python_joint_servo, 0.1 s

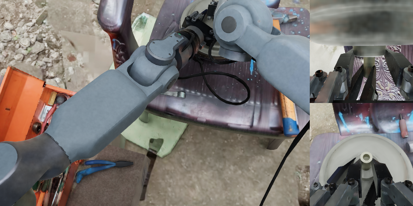R joints 7 70 -55 61 120 -21 53, 732 -102 77, 55 -2 -83, -17 -98 -9, 15. L joints 5 -76 54 -53 113 -10 4, 727 -95 51, 67 -54 -51, 63 78 -1, 41. Camera 301 18 859, 24 6 -97, 0 -100 -6
right.servo_j([0.121, 1.217, -0.964, 1.070, 2.097, -0.361, 0.920])
right.gripper.move(0.015)
left.servo_j([0.089, -1.323, 0.942, -0.929, 1.971, -0.182, 0.071])
left.gripper.move(0.041)

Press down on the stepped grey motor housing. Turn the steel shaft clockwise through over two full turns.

right.servo_j([0.117, 1.341, -0.930, 0.953, 2.152, -0.250, 1.107])
right.gripper.move(0.000)
left.servo_j([0.089, -1.322, 0.942, -0.930, 1.971, -0.182, 0.071])
left.gripper.move(0.020)
